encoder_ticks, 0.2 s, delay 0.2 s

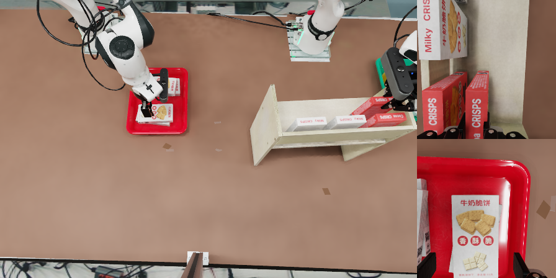R joints 19 8 17 -133 -3 142 -54, 417 -211 130, 1 3 -100, 100 5 1, 89. L joints 6 -6 -6 -108 0 102 85, 530 523 406, 2 0 -100, -100 -8 -2, 22. Camera 866 21 1045, -32 0 -95, -2 100 1
2267,2143,2244,534,2009,3667,1433,89,2116,1975,1982,822,2050,3210,3017,22

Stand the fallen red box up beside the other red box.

2270,2179,2234,541,1975,3683,1452,89,2119,1977,1986,815,2049,3232,3024,22
